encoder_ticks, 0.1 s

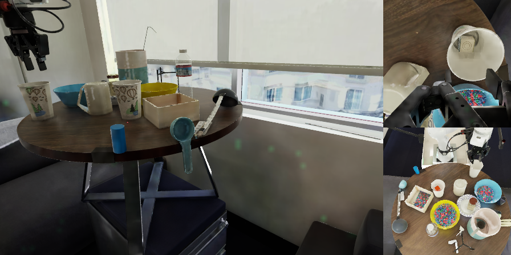R joints 25 -28 4 -133 0 111 13, 377 209 166, 8 3 -100, -30 96 0, 49. Camera 55 -603 234, 76 54 -36, 57 -82 -3
2336,1732,2094,534,2046,3312,2191,49

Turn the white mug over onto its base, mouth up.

2345,1717,2032,521,2036,3359,1998,54
